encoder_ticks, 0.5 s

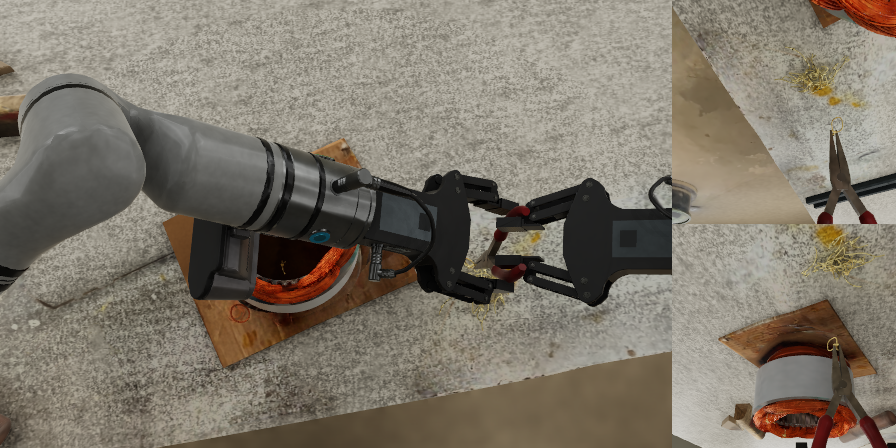R joints 29 84 -57 -91 -74 -105 -51, 324 -132 198, 16 86 -47, -99 17 -3, 22. L joints -74 -81 116 71 59 66 -311, 327 -121 182, -14 -81 -57, 98 -18 3, 56. Camera 215 13 777, 23 -2 -97, -8 -100 0
2377,2999,1400,1017,1208,857,1467,22,1204,1126,3373,2857,2723,2801,-1493,56

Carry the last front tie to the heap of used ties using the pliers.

2300,3076,1382,1053,1155,858,1335,26,1235,1055,3420,2849,2772,2751,-1456,30
